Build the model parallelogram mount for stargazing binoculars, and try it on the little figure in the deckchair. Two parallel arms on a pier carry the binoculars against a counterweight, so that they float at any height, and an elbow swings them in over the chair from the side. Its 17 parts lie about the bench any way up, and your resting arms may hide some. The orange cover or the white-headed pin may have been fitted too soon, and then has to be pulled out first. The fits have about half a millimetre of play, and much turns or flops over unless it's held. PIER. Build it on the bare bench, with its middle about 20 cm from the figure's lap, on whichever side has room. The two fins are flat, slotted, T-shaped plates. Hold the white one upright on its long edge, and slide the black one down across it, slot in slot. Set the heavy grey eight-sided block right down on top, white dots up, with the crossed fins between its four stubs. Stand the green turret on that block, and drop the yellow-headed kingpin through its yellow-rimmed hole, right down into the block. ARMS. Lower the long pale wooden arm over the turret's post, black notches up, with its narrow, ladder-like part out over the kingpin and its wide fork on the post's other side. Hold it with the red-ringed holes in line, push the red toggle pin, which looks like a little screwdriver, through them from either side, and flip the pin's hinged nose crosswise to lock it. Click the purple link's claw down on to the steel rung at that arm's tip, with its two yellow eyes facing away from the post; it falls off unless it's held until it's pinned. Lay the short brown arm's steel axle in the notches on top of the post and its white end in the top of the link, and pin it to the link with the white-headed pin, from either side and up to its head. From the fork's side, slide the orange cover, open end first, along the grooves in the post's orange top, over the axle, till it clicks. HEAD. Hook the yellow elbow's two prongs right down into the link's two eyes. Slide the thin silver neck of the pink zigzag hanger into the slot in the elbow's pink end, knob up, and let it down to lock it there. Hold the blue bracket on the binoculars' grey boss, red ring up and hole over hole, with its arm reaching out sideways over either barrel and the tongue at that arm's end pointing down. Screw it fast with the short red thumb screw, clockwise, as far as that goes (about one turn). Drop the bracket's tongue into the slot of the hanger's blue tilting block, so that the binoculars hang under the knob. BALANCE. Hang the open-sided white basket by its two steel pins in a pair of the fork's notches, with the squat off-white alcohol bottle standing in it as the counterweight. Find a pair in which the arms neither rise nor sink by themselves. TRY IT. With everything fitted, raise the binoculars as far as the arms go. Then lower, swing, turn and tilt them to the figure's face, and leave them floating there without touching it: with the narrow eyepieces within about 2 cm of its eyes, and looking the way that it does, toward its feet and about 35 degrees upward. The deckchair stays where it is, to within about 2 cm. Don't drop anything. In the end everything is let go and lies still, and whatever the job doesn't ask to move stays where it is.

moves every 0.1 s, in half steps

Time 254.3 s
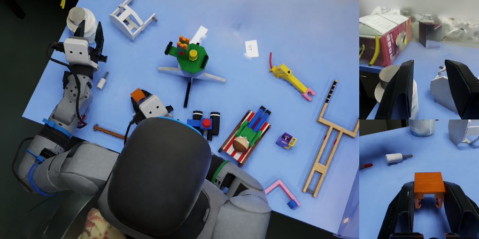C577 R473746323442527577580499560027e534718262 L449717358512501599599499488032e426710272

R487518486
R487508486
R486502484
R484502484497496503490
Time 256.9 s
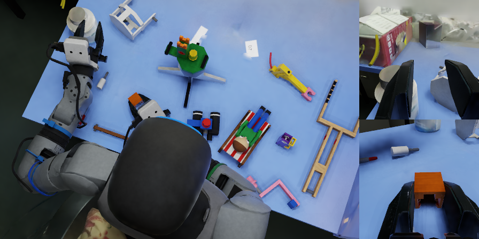C577 R471749322440524576578500562027e531718261 L449717358512501599599499488032e426709272

R503510497
R503512497
R503512497
R504510499
R500500500500500500490
hold
R500498500
hold
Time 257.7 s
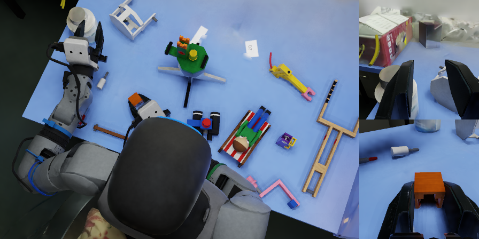C577 R471749322440524576579500562027e531719261 L449717358512501599599499488032e426709272

R500498500500500500514
R500498500500500500512
R500498500500500500510
R497488503
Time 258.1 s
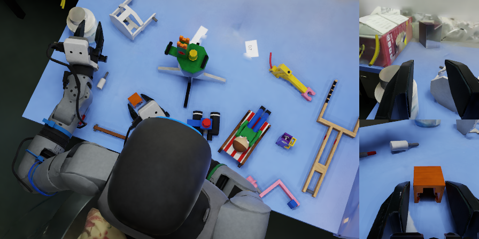C577 R472751321440527576579499562037e531719261 L449717358512501599599499488032e426709272

R497488503
R499490503
R499494503
hold
